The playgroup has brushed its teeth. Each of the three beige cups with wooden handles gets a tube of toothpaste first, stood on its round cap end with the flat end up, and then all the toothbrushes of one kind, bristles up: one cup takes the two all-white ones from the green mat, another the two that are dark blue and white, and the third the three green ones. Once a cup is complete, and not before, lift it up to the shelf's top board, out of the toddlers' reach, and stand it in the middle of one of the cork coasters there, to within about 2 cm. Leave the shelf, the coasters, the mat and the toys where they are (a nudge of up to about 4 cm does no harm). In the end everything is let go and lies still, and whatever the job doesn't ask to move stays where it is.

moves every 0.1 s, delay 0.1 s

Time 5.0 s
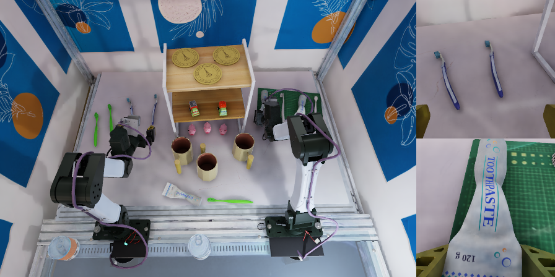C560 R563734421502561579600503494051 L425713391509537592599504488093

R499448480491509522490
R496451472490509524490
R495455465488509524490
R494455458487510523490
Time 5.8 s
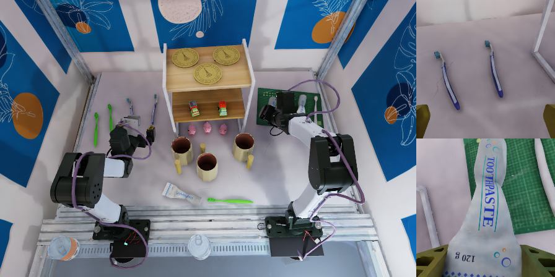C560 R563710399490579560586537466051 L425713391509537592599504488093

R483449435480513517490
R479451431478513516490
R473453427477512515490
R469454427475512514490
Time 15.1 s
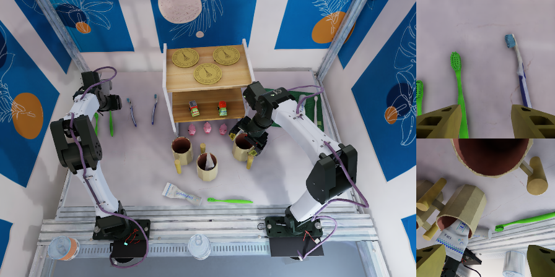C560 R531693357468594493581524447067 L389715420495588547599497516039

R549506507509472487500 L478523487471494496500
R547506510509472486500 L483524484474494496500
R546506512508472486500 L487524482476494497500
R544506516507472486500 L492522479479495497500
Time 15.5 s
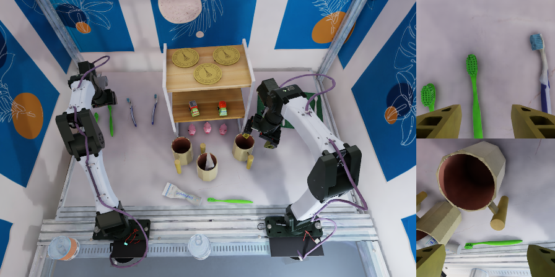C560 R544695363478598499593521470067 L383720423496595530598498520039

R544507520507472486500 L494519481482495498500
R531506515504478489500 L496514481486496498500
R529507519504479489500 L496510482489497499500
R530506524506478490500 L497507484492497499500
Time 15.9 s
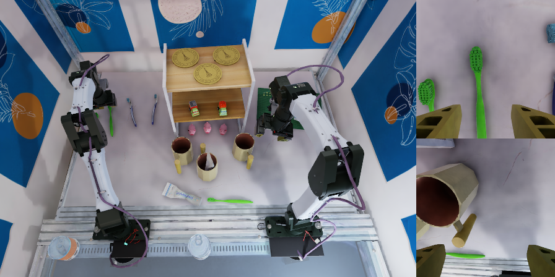C560 R554697367487599501599513492067 L383723422497598521598499522039

R526505523505482491500 L496505487494497500500
R529505526506482491500 L496505489494497500500
R526504526507481491500 L496505489495497500500
R525504527507482492500 L496504491495498499500
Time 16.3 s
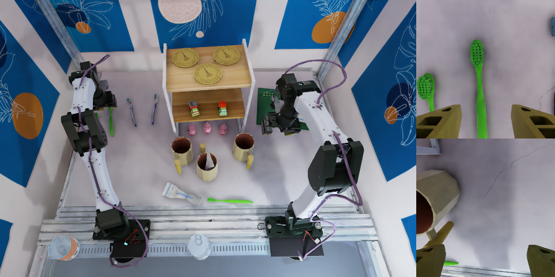C560 R562698373492600505599507509067 L383723421496598518597499523039

R524504525506484492500 L496503494497498500500
R520504523505486493500 L498503496
R517503520505488493500 L500502498
R515503518504490494500 L501502499
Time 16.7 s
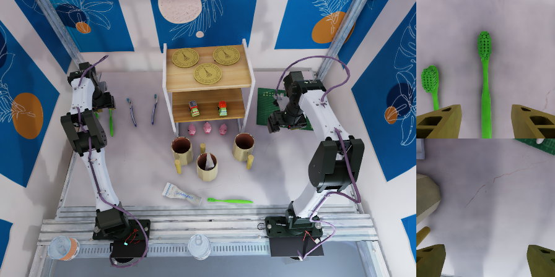C560 R568700377496599509597502523067 L381724419496599516597500525039

R512502516503492495500 L502502499
R511503514503494495500 L502502499
R511502514503494496500 L502502499
R511502513503495496500
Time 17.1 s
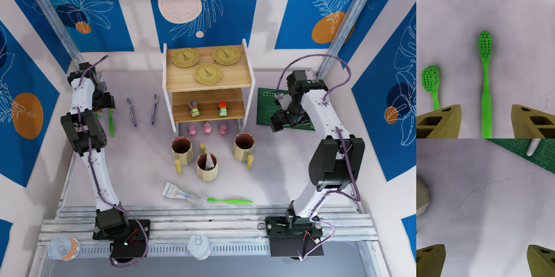C560 R571700380497599512596499529067 L381724419496599515597500525039

R511503513502495496500
R508503511501496496500 L501499501
R506503509500498497500 L501498502
R504502508500499497500 L501497502
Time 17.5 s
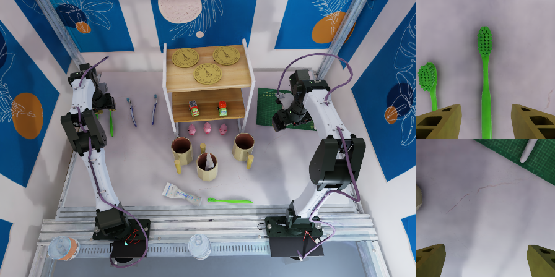C560 R573700381498599513594497533067 L381725418496599514597500525039

R504501507 L501497501
R504501507 L501497502
R504501507 L501497502
R503501506 L501497501
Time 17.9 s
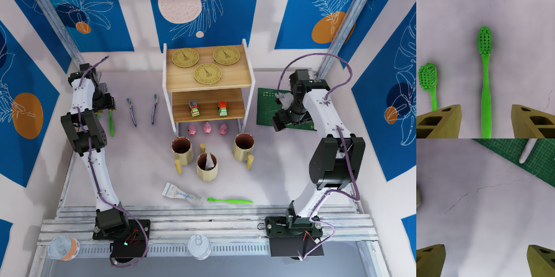C560 R573700382499599513594496533067 L381725418496599514597500525039

R502501504 L500497502
R501500502 L500498502
L500498501
L500497502
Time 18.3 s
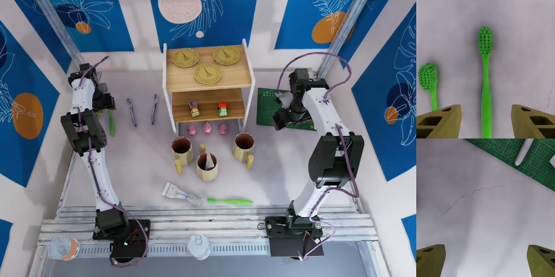C560 R574701383500599514594495533067 L381725418496599514597500525039

L501498501
L500498501
L500498501
L500498501
L501498501
L500498501
L500498501
L500498501
L500498501
L500498501
L500498501
L500498501
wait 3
L498513505
L497527511
L497529511
L497537512
L497540509
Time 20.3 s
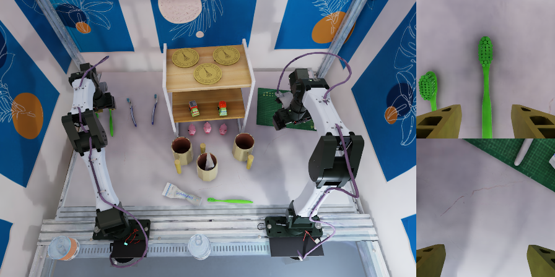C560 R574701383501599514594495533067 L381728421496599515597500525039

L497535509
L497531509
L498528507500500499495
L498527506500500499495
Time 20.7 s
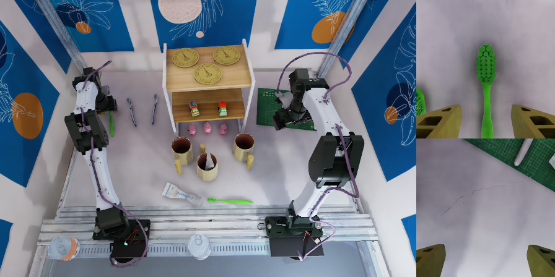C560 R574701383501599514594495533067 L380734423496599515597500525037

L499526503499500499494
L501527502
L501525501498500499492
L501524500498500499494
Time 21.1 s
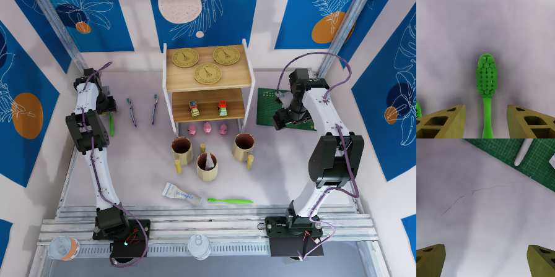C560 R574701383501599514594495533067 L380736424496599516597500525029

L501523498
L501522498
L501522497497500499500
L501522496497500499500
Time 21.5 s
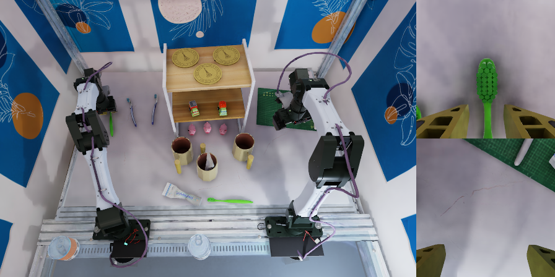C560 R574701383501599514594495533067 L379736425495598517597500525026

L502521496497500498473
L502517495497500499473
L501515494496500499491
L502515494496500499493
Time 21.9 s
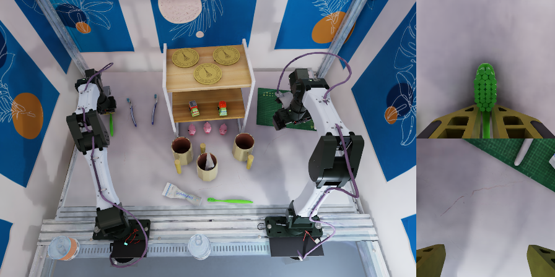C560 R574701383501599514594495533067 L380737425496598518597500524007

L501515494496500499493
L501515494496500499493
L501501494496500499493
L501487494496500499493
L508471491500500499493
L514455487505500499493
L523442480510501499493
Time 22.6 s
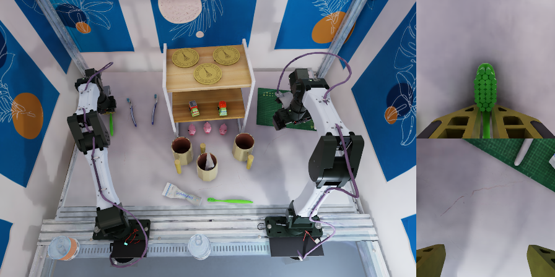C560 R574701383501599514594495533067 L381737423497599515597499525007

L528428482516501500493
L535419490524501502493
L526430504524501502493
L529433502525501501493
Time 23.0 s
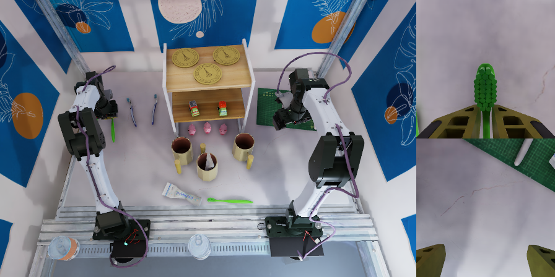C560 R574701383501599514594495533067 L390724411496598521597499524007

L532439496525501500493
L540440481524500499493
L545431481528501499493
L533437497526501499493
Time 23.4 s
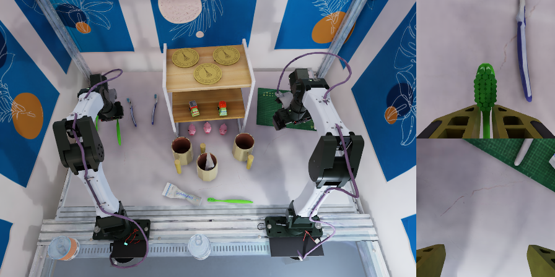C560 R574701383501599514594495533067 L402715403496594534597496522007

L531439496526500499493
L529447495524500499493
L531452485522500499493
L534447487524500499493
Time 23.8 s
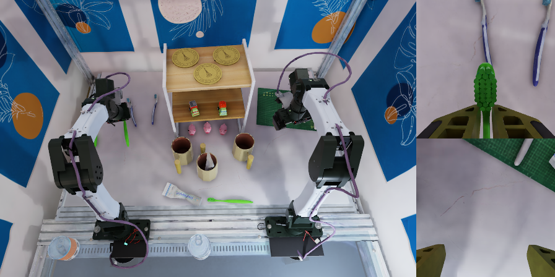C560 R574701383501599514594495533067 L413706397499587548598491519007

L520452497521499500493
L517454495521498500493
L519455492521498500493
L525455484522498500493
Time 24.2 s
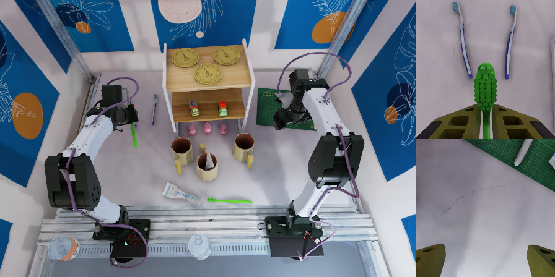C560 R574701383501599514594495533067 L421700393500581559598489516007

L520455491520499500493
L518453493521498499493
L518455491522497499493
L524456483522498499493
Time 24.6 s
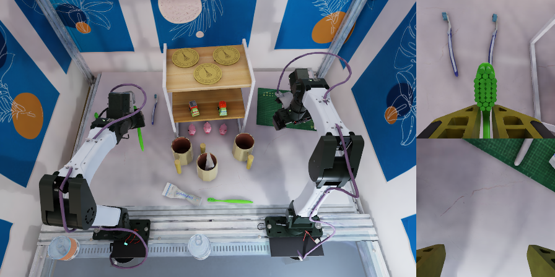C560 R574701383501599514594495533067 L429694388500573568598487513007

L519458489520498498493
L516455490521497497493
L517456488522497497493
L523457481523498497493
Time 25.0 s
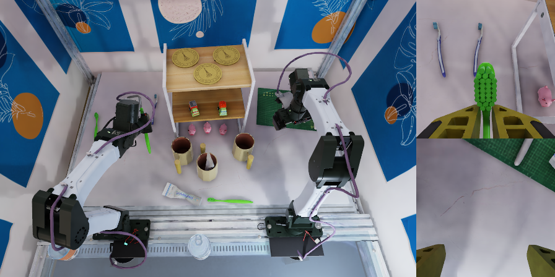C560 R574701383501599514594495533067 L438689382502565576599486509007

L517459487521498496493
L514457489522496495493
L516458487523496494493
L524458480524498494493
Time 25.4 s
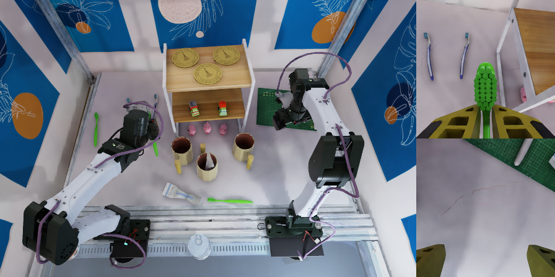C560 R574701383501599514594495533067 L447685376505555583599485503007

L516459486521497494493
L513458488521495492493
L515459487522495492493
L523460480523497491493
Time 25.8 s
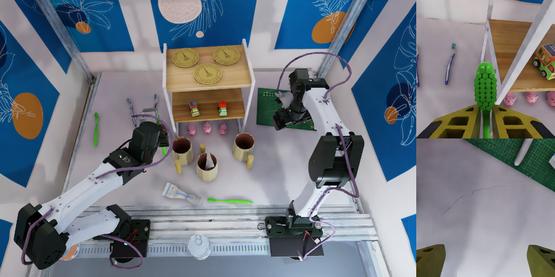C560 R574701383501599514594495533067 L457681370509544589599485497007

L513462486520497491493
L510460487520495490493
L513460486520495489493
L523461479521498489493
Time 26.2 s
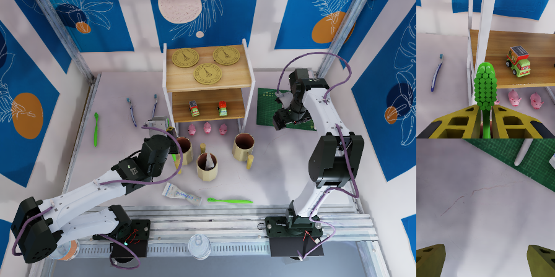C560 R574701383501599514594495533067 L466677364513532594598484491007

L525464480520498490493
L519468485518496491493
L513471489516495492493
L507471491514495492493
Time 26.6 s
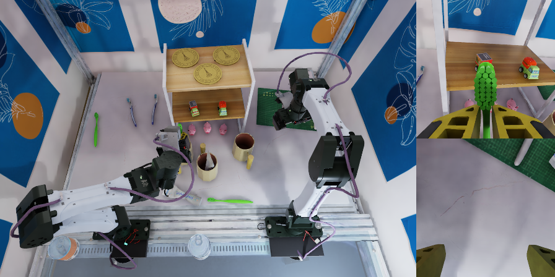C560 R574701383501599514594495533067 L477675357519519596597482485007

L502472493512495492493
L501474494510496492493
L500478495508497493493
L501480495507497494493
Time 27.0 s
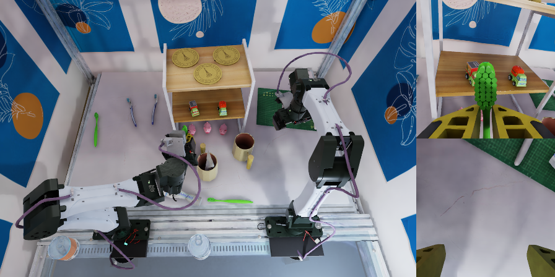C560 R574701383501599514594495533067 L481672355518511598597480484007

L501482495507498495493
L501483495506498495493
L501484495506498495493
L500483495506498495493
